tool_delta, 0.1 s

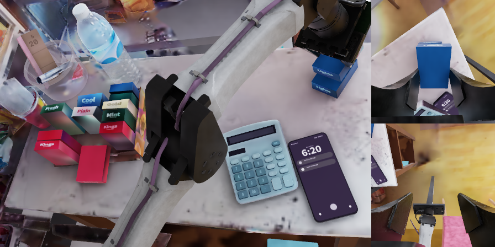R 394 386 219, 6 89 46, 99 2 -16, 87. L 108 622 454, 35 88 32, 78 -9 -62, 53. Camera 699, -24 84 48, 96 27 0

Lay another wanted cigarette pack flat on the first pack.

R500500500 L486497513504494501460
